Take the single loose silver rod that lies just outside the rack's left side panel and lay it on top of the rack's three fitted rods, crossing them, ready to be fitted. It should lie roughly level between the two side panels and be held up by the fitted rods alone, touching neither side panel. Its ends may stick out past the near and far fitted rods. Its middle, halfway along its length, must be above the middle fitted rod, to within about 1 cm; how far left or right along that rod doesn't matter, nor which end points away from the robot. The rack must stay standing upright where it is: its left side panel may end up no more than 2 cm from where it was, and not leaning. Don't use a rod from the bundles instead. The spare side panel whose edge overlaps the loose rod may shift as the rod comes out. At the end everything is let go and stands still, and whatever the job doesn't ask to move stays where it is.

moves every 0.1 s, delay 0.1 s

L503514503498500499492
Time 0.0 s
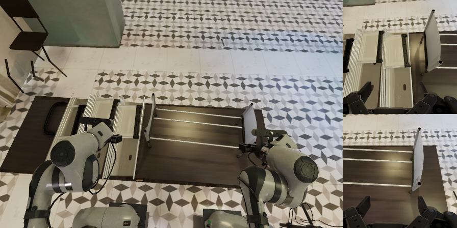C562 R594701316506587549600497493090e564659167 L426699326503586551600501493089e430660174

L506529506497500497492
L507537508496500497493
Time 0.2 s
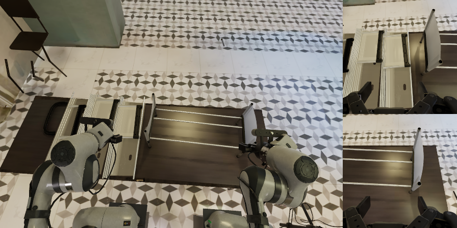C562 R594701316506587549600497493090e564659167 L426700326503587550600501493085e430660174

L510544511496500495491
L512546512495500494492
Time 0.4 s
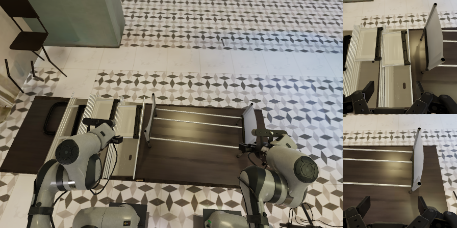C562 R594701316506587549600497493090e564659167 L426706326503588548600501493082e430658175

L513546513495500493491
L515547513495500493491
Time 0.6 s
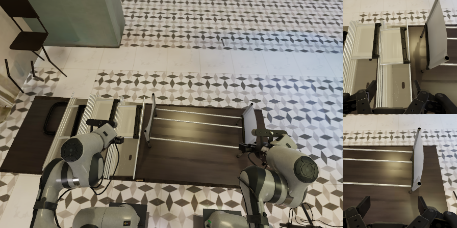C562 R594701316506587549600497493090e564659167 L427713328504589545600499493073e430655178

L516547514495500493491
L517547514495500493491
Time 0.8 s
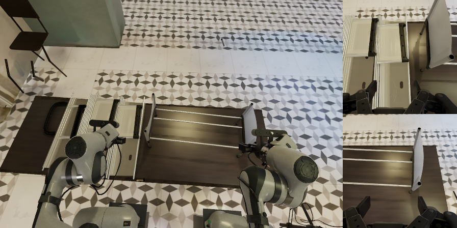C562 R594701316506587549600497493090e564659167 L428722329507590542600496493064e429651183

L517547514495500493492
L516547514495500493492
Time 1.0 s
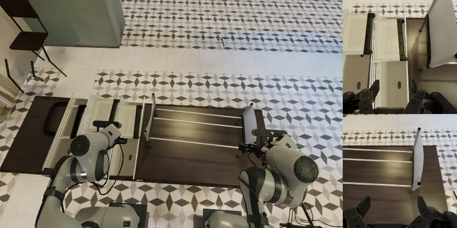C562 R594701316506587549600497493090e564659167 L430729331509591540600493493064e428647188

L515547513495500493492
L515548513494500493489
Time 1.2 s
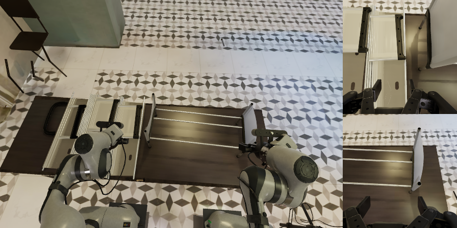C562 R594701316506587549600497493090e564659167 L432736332511592537599490494056e426643194

L515548514494501493490
L515548514494501493490
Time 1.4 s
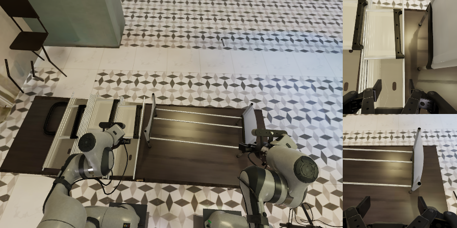C562 R594701316506587549600497493090e564659167 L433741333513593535599488495051e425640199

L514548515493501493487
L514548515493501493488
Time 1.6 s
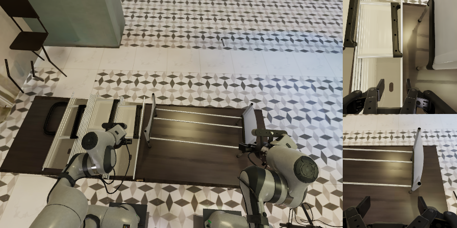C562 R594701316506587549600497493090e564659167 L435750335517593531599484495046e423636209

L513547517492501494488
L512546520495501496500
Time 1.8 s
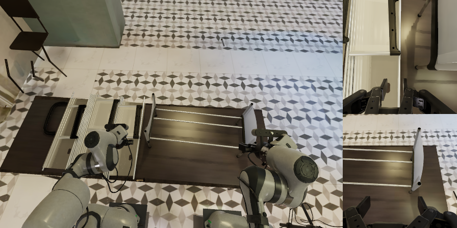C562 R594701316506587549600497493090e564659167 L437756335520594529598480496034e422634216

L511545521497501498500
L509542520
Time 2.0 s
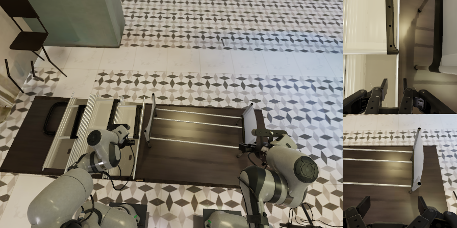C562 R594701316506587549600497493090e564659167 L439764337523594526597477496034e422632228

L507534517
L505528515
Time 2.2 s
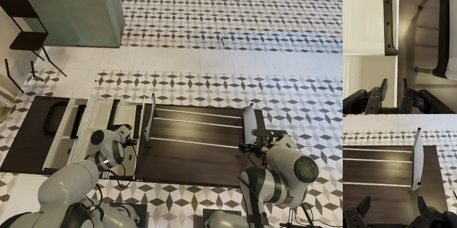C562 R594701316506587549600497493090e564659167 L440769339524594525597477496034e423631235

L504521514
L504517513
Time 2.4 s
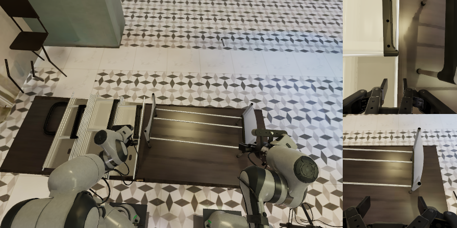C562 R594701316506587549600497493090e564659167 L441774340523594524597477496034e425631243

L503514511
L502511510
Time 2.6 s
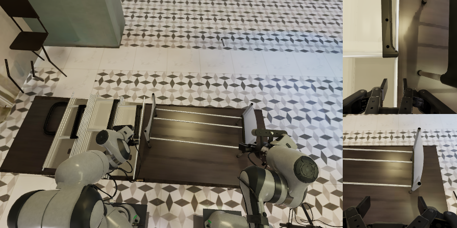C562 R594701316506587549600497493090e564659167 L442776341524594524597477496034e427632247

L502510509
L501509509
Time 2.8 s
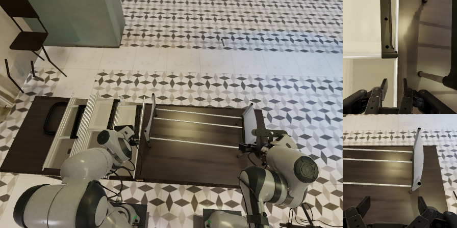C562 R594701316506587549600497493090e564659167 L442778341524594524597477496034e429632249

L501508509
L501508508
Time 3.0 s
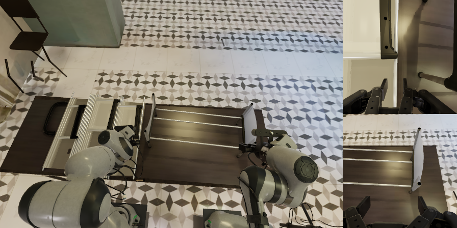C562 R594701316506587549600497493090e564659167 L443779342524594524597476496034e431632252

L500506508
L500503506
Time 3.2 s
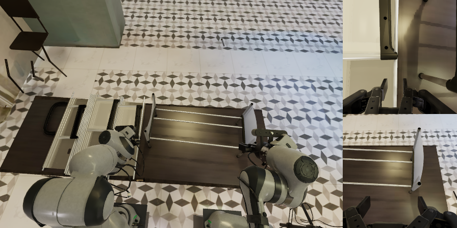C562 R594701316506587549600497493090e564659167 L443780342524594524597477496034e432632253

L500501506
L500499505
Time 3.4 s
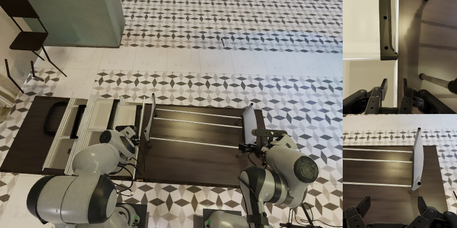C562 R594701316506587549600497493090e564659167 L443781343523594524597477496034e434633254

L500498505
L500499504
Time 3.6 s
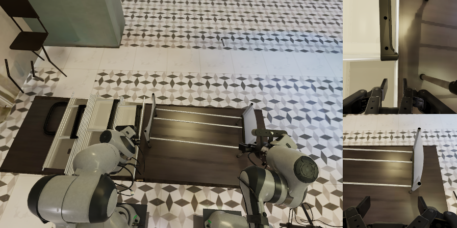C562 R594701316506587549600497493090e564659167 L443781343523594524597477496034e434633255

L500499504
L501499504
L501499504
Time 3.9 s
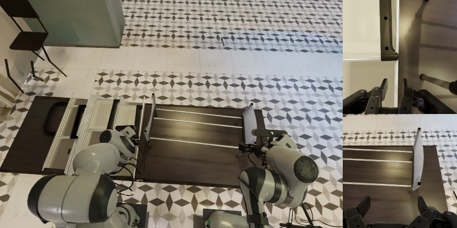C562 R594701316506587549600497493090e564659167 L443781343523594524597477496034e434633255

L501499504
L501499504
L501499504
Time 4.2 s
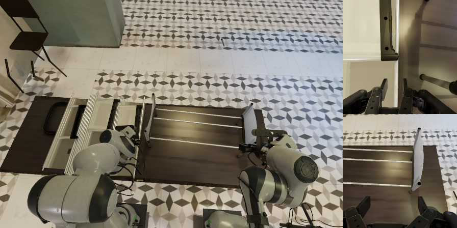C562 R594701316506587549600497493090e564659167 L443781343523594524597477496034e434633255

L501499503
L500500502
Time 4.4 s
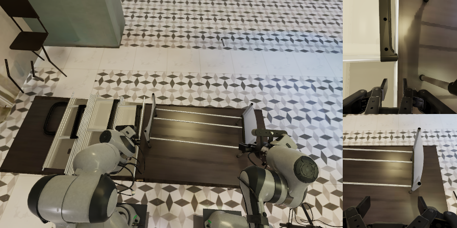C562 R594701316506587549600497493090e564659167 L443781343523594525597477496034e434633255

hold
hold
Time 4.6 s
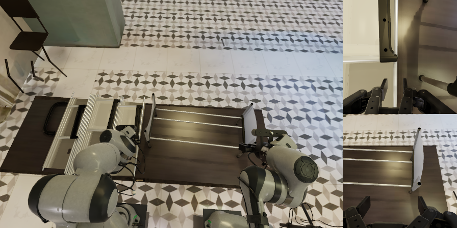C562 R594701316506587549600497493090e564659167 L443781344523594525597477496034e434633255

hold
hold
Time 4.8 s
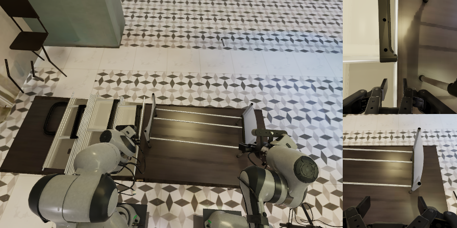C562 R594701316506587549600497493090e564659167 L443781344523594525597478496034e434633255

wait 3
L502509502
L504518505
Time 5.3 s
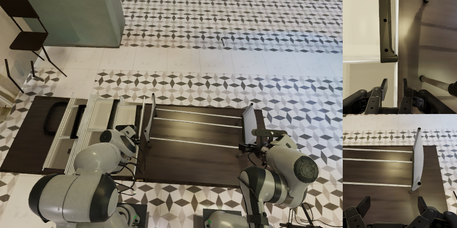C562 R594701316506587549600497493090e564659167 L443781344523594525597477496034e435633255

L506527507
L507533509
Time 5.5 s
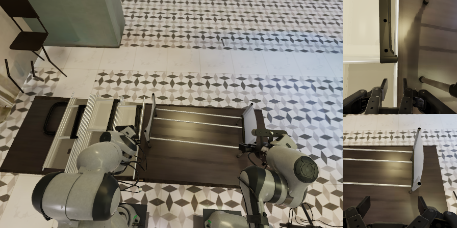C562 R594701316506587549600497493090e564659167 L443783344524593527597477496034e438634258

L508533509498501502500
L508530508
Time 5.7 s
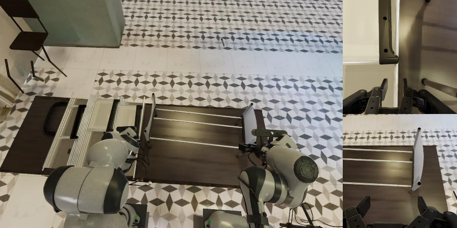C562 R594701316506587549600497493090e564659167 L444787345522594527597478496034e444636263

L507521506498501500466
L505512504498501499466
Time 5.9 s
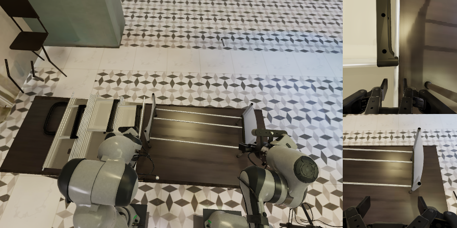C562 R594701316506587549600497493090e564659167 L444791346520594526598480496033e448638267

L504504502499500497467
L504500500499500496482
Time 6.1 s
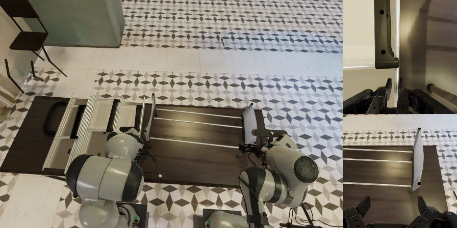C562 R594701316506587549600497493090e564659167 L444793347519595526598481496010e450639269

L504499498499500496490
L504499498499500496490
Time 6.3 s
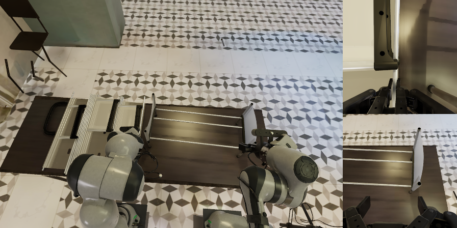C562 R594701316506587549600497493090e564659167 L444793347520595526598481496010e451639269

L504499498499500496490
L504499498499500496490
L504499498499500496490
L504499498499500496490
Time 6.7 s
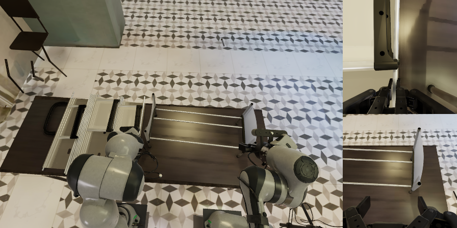C562 R594701316506587549600497493090e564659167 L444793347520595526598481496010e451639269

L504499498499500497490
L508498498
